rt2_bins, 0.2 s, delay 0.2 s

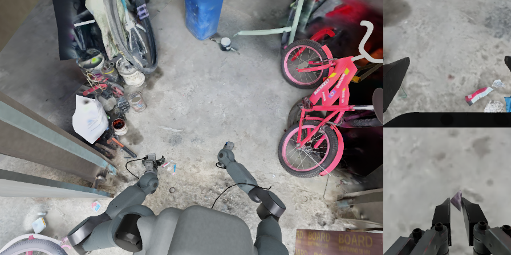R 528 -86 41, 35 -9 -93, -16 -99 3, 14. L 348 378 146, 62 25 -74, 36 -93 -1, 100. Camera 101 54 1454, 36 10 -93, 27 -96 0

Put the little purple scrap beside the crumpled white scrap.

0 121 139 138 131 123 150 235 128 128 128 128 128 128 0
